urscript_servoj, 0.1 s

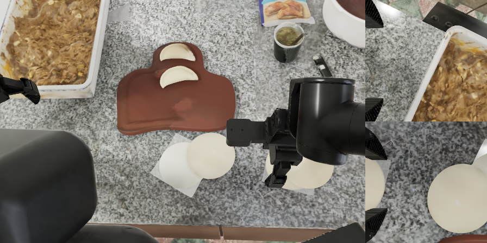R joints -89 -68 126 -124 -27 43 29, 297 -271 9, -1 15 -99, 100 0 -1, 78. L joints -88 77 -103 -119 152 17 70, 385 318 143, 16 8 -98, 42 -91 -1, 105. Camera 21 -178 862, 41 12 -90, 4 -99 -12
servoj([-1.5569, -1.1867, 2.2037, -2.1728, -0.4759, 0.7506, 0.5119]) # right
rq_move(67) # right
servoj([-1.5393, 1.3476, -1.7998, -2.0787, 2.6536, 0.2950, 1.2204]) # left
rq_move(0) # left

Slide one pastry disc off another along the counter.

servoj([-1.5701, -1.2252, 2.2241, -2.1543, -0.4336, 0.7018, 0.5434]) # right
